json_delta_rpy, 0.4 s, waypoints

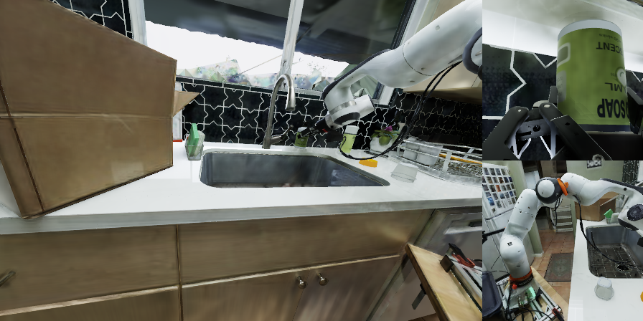R 532 642 336, 32 74 -59, -92 39 0, 66. Camera -426 471 460, 81 49 -33, 54 -83 10

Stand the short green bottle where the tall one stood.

{"arm": {"position": {"x": 43.9, "y": -123.4, "z": -2.3}, "rotation": {"roll": 0.0, "pitch": -0.1, "yaw": -0.1}, "grip": 0.29}}
